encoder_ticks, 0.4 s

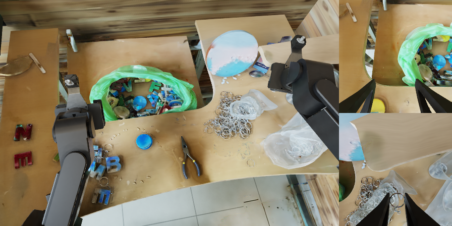R joints -66 43 66 -72 -70 -39 64, 611 -375 203, 46 -12 -88, -24 -97 1, 23. L joints 32 -5 -19 86 3 24 -74, 579 162 151, 68 7 -73, 10 -99 0, 60. Camera 272 20 750, 42 -13 -90, -10 -99 10
1293,2539,2798,1232,1253,1608,2778,23,2412,1995,1831,3022,2088,2322,1207,60

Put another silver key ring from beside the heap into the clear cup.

1313,2576,2774,1300,1231,1675,2732,18,2412,1995,1831,3022,2088,2322,1207,60
